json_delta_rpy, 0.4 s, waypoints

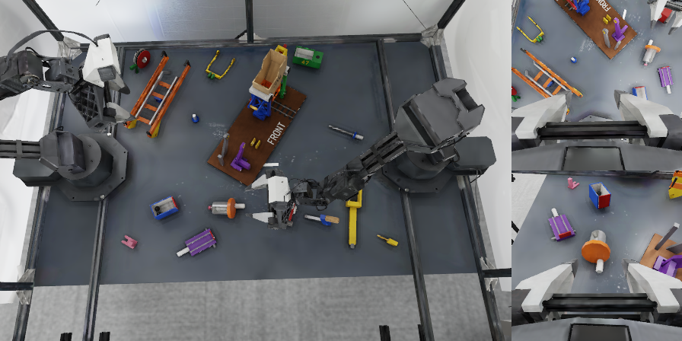R -123 9 73, 1 90 -44, 100 2 6, 62. L 50 272 299, 12 -48 -87, -97 -25 0, 62. Camera -319 -13 968, 30 1 -95, -2 -100 -1

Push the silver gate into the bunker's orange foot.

{"right": {"position": {"x": 0.8, "y": 8.9, "z": -21.8}, "rotation": {"roll": -1.2, "pitch": -0.4, "yaw": -0.2}, "grip": 1.00}, "left": {"position": {"x": -0.1, "y": 0.0, "z": -0.2}, "grip": 1.00}}
